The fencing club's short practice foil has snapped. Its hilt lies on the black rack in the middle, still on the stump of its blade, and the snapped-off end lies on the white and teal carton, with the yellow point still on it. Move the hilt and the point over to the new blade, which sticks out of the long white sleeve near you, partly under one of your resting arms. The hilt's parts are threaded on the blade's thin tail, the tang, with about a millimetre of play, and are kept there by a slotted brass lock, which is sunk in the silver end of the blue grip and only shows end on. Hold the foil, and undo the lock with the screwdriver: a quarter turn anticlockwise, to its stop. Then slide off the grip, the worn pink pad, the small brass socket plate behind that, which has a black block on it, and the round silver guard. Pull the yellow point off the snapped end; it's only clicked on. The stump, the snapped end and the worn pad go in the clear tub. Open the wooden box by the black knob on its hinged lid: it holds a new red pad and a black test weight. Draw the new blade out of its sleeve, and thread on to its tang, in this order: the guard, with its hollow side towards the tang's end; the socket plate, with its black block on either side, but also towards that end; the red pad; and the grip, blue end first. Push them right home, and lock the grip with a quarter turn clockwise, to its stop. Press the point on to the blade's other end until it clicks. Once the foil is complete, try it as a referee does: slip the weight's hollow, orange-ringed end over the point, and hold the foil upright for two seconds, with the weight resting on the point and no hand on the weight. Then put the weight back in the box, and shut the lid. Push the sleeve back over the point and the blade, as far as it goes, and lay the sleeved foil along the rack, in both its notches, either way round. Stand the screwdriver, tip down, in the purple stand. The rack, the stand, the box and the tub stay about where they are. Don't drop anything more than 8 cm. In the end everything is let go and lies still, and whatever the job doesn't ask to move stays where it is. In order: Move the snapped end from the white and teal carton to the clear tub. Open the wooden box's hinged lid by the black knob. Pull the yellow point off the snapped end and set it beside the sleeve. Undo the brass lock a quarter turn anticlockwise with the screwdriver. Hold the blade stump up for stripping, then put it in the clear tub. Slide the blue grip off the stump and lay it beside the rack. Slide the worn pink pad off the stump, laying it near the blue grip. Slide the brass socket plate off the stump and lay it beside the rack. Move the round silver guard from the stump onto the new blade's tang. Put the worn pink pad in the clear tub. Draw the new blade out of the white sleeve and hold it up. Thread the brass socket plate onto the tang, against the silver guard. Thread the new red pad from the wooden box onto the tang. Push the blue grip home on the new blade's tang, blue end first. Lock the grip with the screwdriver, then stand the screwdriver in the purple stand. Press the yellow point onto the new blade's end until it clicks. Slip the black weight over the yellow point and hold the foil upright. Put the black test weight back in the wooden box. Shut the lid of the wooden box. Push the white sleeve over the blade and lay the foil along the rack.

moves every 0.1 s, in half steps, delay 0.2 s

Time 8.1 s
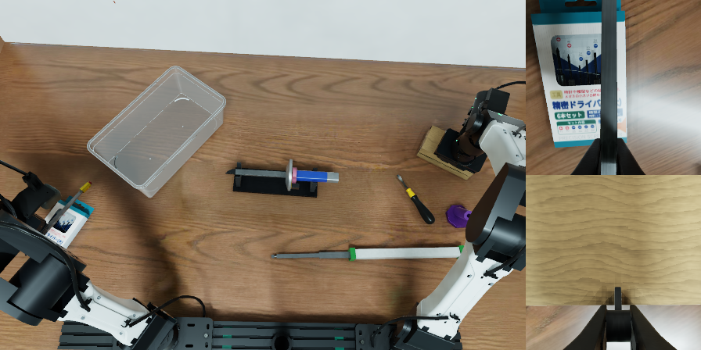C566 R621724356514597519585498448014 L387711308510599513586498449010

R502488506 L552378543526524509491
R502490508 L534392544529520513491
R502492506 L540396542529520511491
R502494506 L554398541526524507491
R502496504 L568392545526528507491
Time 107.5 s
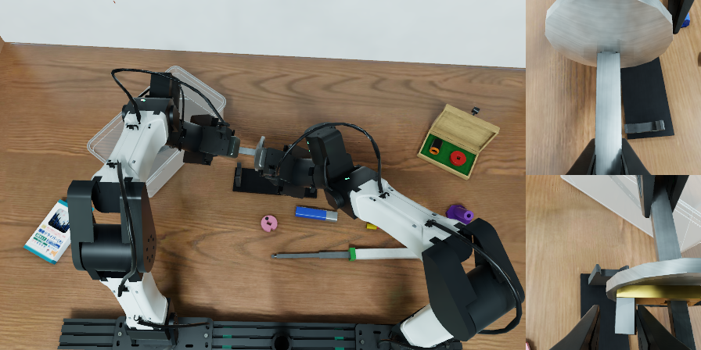C566 R507701340429561537519466592023 L488698352570570512483534407014

R498494502
R498494502502500500477
R498494502502500500477
R498500496500500500491
R500502496498500500491
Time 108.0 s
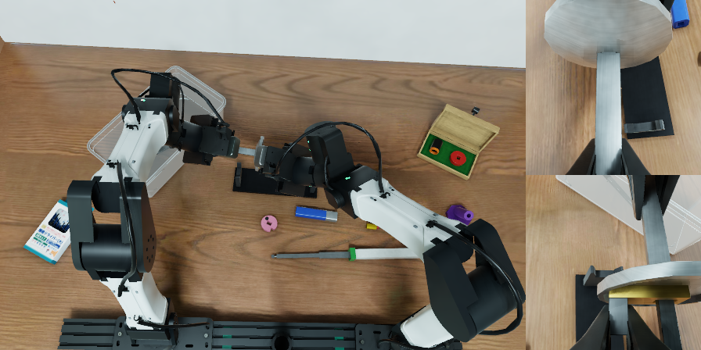C566 R507700341430560538520465592010 L488698351570570512483534407014

R500502498498500500491
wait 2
R522494497502500502491
R544486498504502502491
R562488491
R573498486 L498508498
R577506484 L496514498496500506490
R577508484 L494516498496500506490
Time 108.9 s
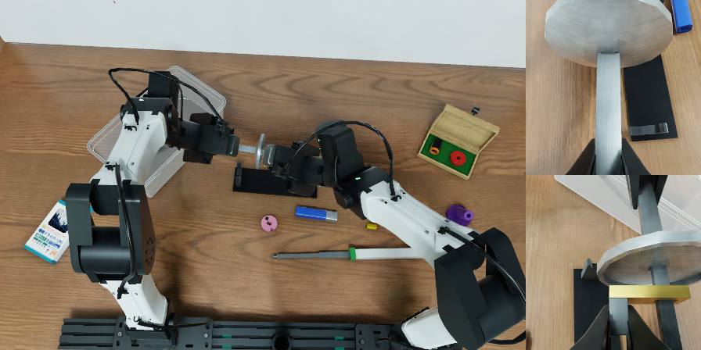C566 R512698340429559539521465591010 L488696352572568514484536408014

R575508482 L494514498496500506490
R573510482 L494514500498500506490
R571508480502496498491 L496512500
R571508480 L498512500
R568514493500494500491 L498510500
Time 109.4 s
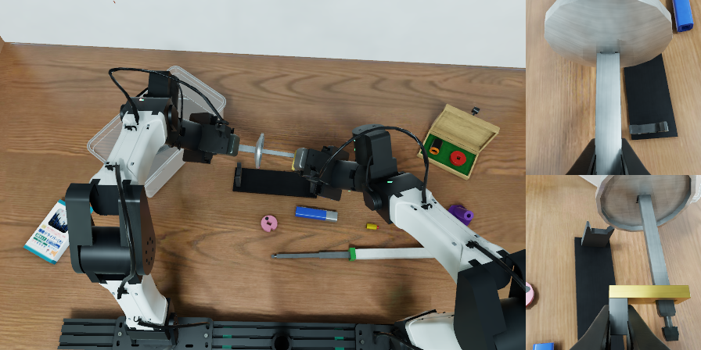C566 R527698338430560540523465591010 L488697352571569514484535408014

R564522503496492502491 L498508500
R552546505484488505491 L502504500
R543562514476486507491 L504502500
R535568520474486509491
R533568518475486511491
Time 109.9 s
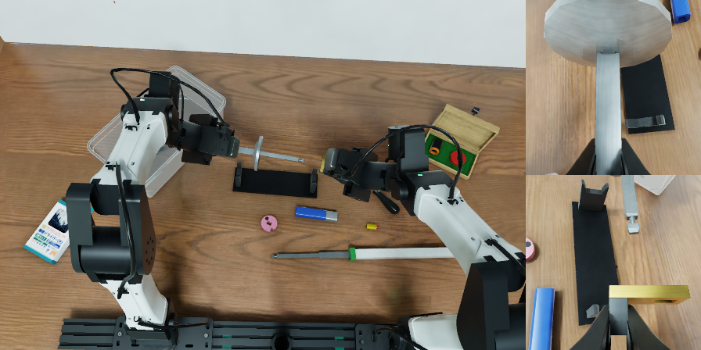C566 R542702339432563537524471593010 L487698352569572514482535408014

R531568520477486511491 L504498500
R529566519479486513491 L504498500
R519568513485488511491 L504498500
R508568508491488510491 L504498500
R500548500493490510491
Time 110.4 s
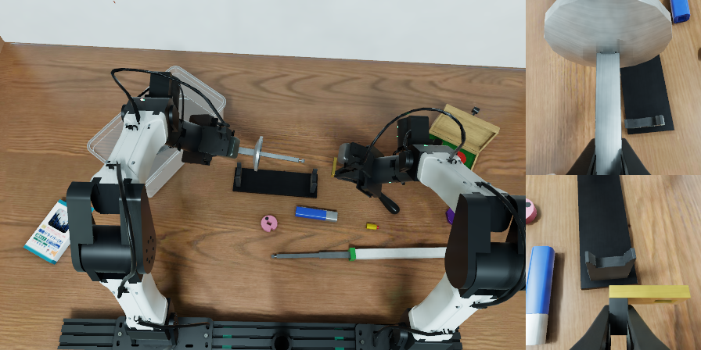C566 R551716342430568521521492597010 L487698352569571513482534408014

R496546492493492510491
R496544490495496510491
R493548484493496510491
R493548480491498510491
R493544474489498511491
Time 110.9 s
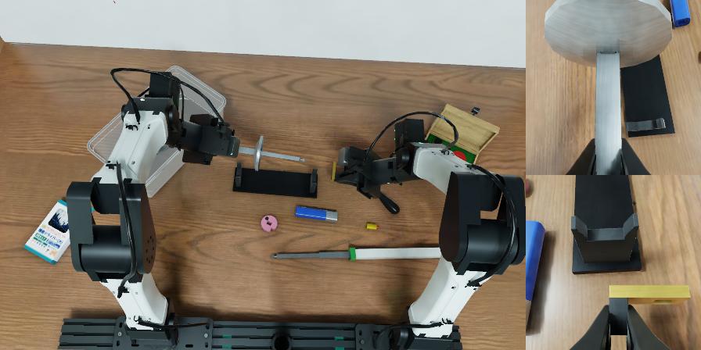C566 R552725344428568516517494598010 L488698352570571513483534408014

R493542474489498511491
R493544472487498511491
R495546472489498511491
R495544472488498509491
R495544472488498509491
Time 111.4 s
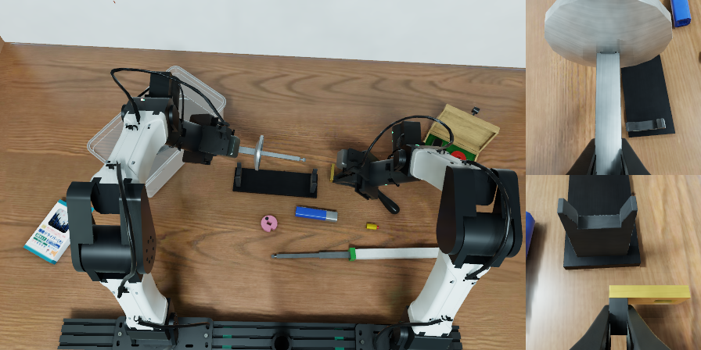C566 R552729344428568516517494598010 L488698352570570513483534408014

R495542470488498509491
R495538470488498509491
R493532470488498509491
R495530472490498508491
R495530472490498508491
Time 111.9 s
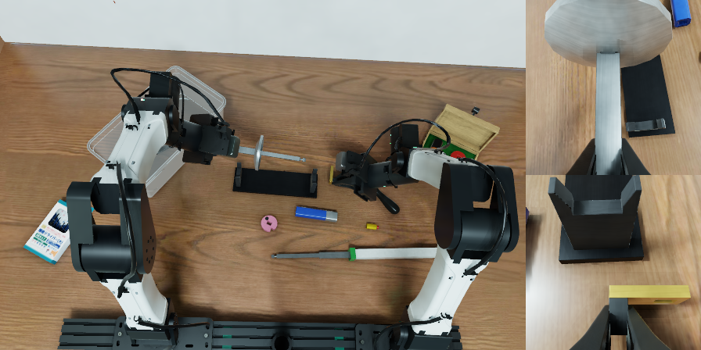C566 R552731344428568515516495599010 L488698352570570513483534408014

R493530470488498509491
R495524474490500508491
R495508486496500506491
R500506492
R500504496
